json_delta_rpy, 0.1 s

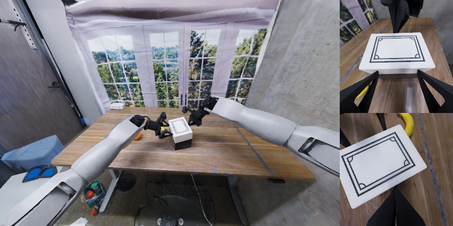R 740 -72 138, 25 43 -87, 96 -24 15, 0. L 705 64 121, 23 -85 -47, -97 -22 -8, 89. Base. Camera 153 62 574, 86 0 -51, 0 -100 0

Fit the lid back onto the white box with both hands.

{"right": {"position": {"x": 0.4, "y": 1.2, "z": -1.6}, "rotation": {"roll": 0.6, "pitch": 0.6, "yaw": 0.2}}, "left": {"position": {"x": 0.9, "y": -2.9, "z": 0.0}, "rotation": {"roll": 0.6, "pitch": 0.5, "yaw": -0.1}}}
